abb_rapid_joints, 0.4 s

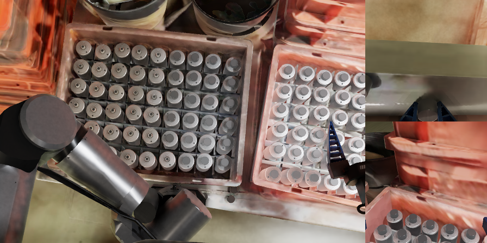R joints 29 -11 -30 -132 97 -46 33, 339 -318 229, 93 25 -27, 27 -96 2, 101. L joints -79 17 -107 -115 -138 -77 -40, 209 6 15, 24 0 -97, 0 100 0, 15. Camera 180 -12 1020, 17 1 -98, 7 -100 0
T_ROB_R: MoveAbsJ [29.2,-11.4,-29.9,-131.5,97.0,-45.5,32.9], vmax, fine, tool0;
T_ROB_R: g_MoveTo 101.0;
T_ROB_L: MoveAbsJ [-78.9,17.2,-107.1,-115.0,-138.3,-76.9,-40.1], vmax, fine, tool0;
T_ROB_L: g_MoveTo 15.4;

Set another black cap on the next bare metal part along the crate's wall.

T_ROB_L: MoveAbsJ [-80.1,17.9,-105.7,-117.9,-136.9,-78.8,-40.8], vmax, fine, tool0;
T_ROB_L: g_MoveTo 0.0;
